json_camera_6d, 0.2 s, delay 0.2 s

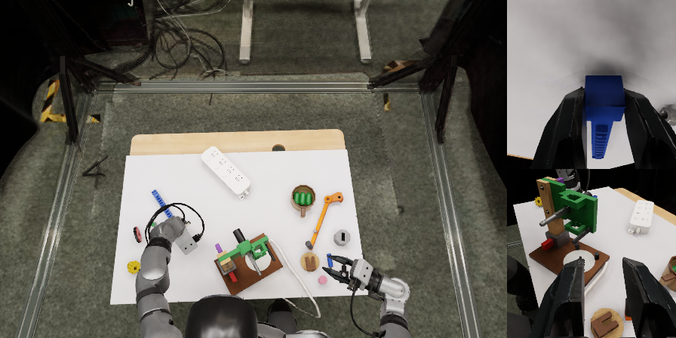R 200 251 952, -87 -29 39, 43 -83 34, 27. L -253 189 1180, -15 13 98, -80 56 -20, 26. Camera 1196, -1 -38 -92
{"right": {"position": [0.200, 0.251, 0.952], "rotation": [-0.223, -0.467, -0.855, 0.432, -0.834, 0.343], "gripper": 0.027}, "left": {"position": [-0.253, 0.189, 1.180], "rotation": [0.576, 0.817, -0.022, -0.804, 0.561, -0.198], "gripper": 0.026}}

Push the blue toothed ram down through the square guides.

{"right": {"position": [0.200, 0.251, 0.952], "rotation": [-0.223, -0.468, -0.855, 0.431, -0.834, 0.344], "gripper": 0.028}, "left": {"position": [-0.263, 0.176, 1.145], "rotation": [0.574, 0.819, -0.005, -0.800, 0.559, -0.218], "gripper": 0.000}}
